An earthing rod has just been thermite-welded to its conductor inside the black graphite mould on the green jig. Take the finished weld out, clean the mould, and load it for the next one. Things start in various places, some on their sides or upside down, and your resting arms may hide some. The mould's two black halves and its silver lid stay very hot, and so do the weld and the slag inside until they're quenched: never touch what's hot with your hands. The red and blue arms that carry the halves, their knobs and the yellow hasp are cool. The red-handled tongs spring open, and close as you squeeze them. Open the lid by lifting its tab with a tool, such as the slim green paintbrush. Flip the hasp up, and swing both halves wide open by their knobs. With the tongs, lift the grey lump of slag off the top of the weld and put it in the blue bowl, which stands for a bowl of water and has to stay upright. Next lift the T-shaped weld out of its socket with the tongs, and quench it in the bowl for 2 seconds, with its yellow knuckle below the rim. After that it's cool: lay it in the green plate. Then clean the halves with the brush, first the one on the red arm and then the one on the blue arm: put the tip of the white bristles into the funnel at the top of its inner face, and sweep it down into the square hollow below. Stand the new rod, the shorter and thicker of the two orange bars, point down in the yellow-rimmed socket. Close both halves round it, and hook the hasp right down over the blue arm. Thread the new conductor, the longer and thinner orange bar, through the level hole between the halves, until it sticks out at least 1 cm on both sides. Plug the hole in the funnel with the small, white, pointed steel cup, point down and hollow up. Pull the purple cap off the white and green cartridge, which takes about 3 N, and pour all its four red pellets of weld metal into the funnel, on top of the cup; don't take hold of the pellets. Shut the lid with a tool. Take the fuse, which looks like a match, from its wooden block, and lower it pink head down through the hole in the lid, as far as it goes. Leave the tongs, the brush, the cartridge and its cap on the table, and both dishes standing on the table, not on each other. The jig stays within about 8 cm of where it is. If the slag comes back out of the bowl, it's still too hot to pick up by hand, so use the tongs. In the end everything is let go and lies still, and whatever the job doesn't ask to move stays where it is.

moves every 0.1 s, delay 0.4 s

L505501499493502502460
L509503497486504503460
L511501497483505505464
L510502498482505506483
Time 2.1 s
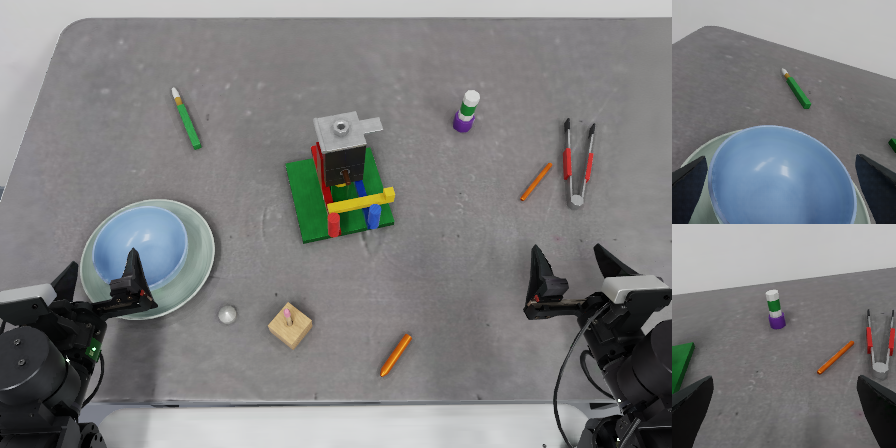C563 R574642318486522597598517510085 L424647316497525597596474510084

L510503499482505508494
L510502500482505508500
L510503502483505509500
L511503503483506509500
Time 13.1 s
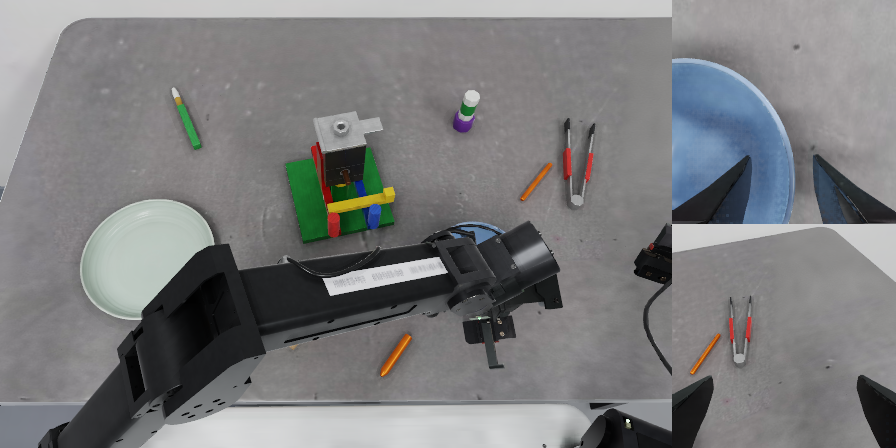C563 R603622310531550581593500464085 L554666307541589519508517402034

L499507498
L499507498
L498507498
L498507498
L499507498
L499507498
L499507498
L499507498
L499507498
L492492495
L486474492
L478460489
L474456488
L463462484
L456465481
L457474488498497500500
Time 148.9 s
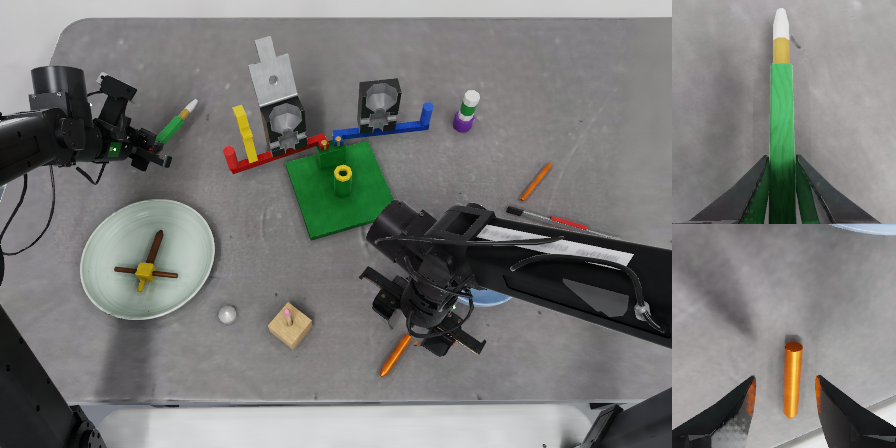C563 R524671296487598489580504440035 L424669377528579555589501454014

R505503495498500497500 L511505500501503496490
R505502496498500497500 L511502499500503496490
R505502496498500497500 L511498499501504497523
R505502496498500497500 L511498499500504496523
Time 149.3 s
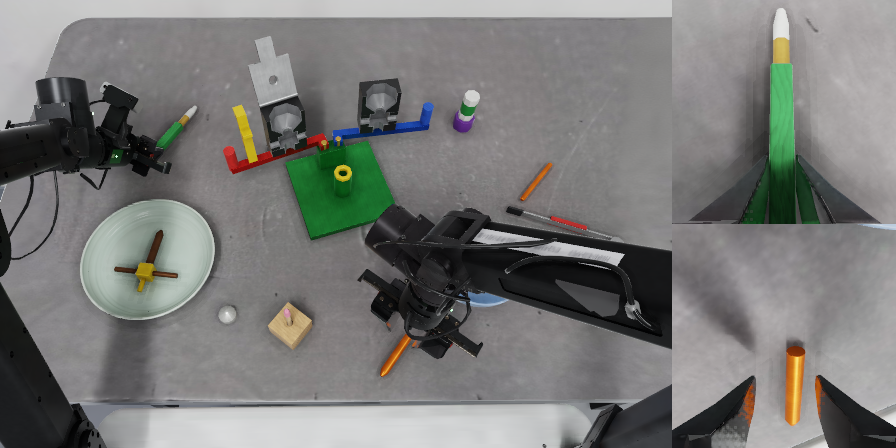C563 R523672296487598489580504440035 L423674379528578555588501453014

R506502495498500497500 L511498499500503496518
R505502495498500497500 L511499498500503496500
R505502495498500497500 L511499498500503496500
R506502495498500497500 L511499498500503496500
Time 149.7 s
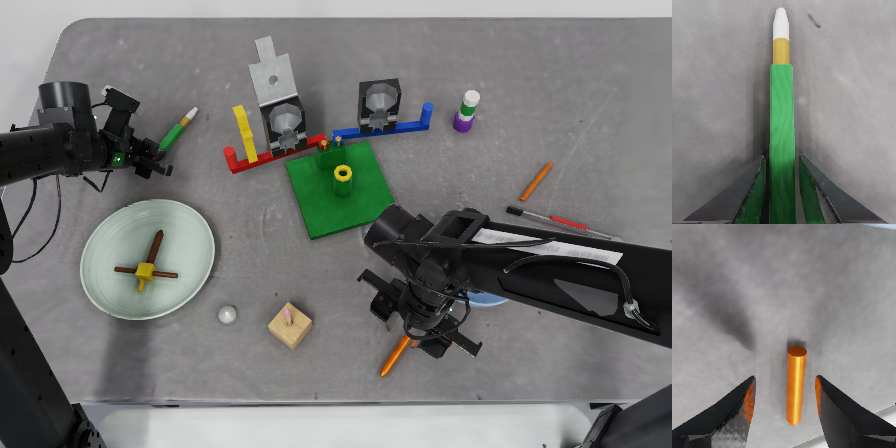C563 R523672296487598489580504440035 L423676379528578556588502453025

R506502495498501497500 L511499498499503496500
R506502495498501497500 L508485493499503496500
R506502495498500497500 L506471488499503496500
R506502495498500497500 L507474490500503496500
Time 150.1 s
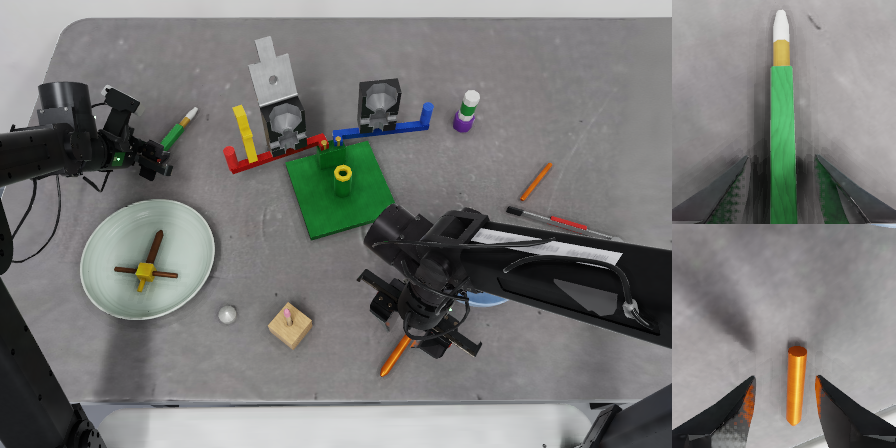C563 R523672296487598489580504440035 L423676380528577556588502453035

R506502496498500497500 L516477487504505494500
R506502495498500497500 L524477480506507492500
R506502495498500497500 L534472479510510490500
R506502495498500497500 L539474482513512489500
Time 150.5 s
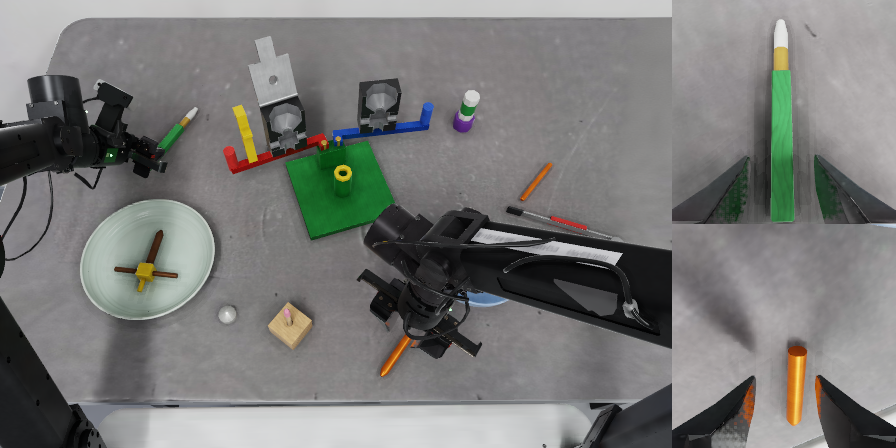C563 R523672296487598489580504440035 L422670378528577557588502453035

R506502495498500497500 L539480482511512490500
R506502496498500497500 L539480482510511490500
R505502496 L539478481511510490500
R503502498 L540478480510510490500
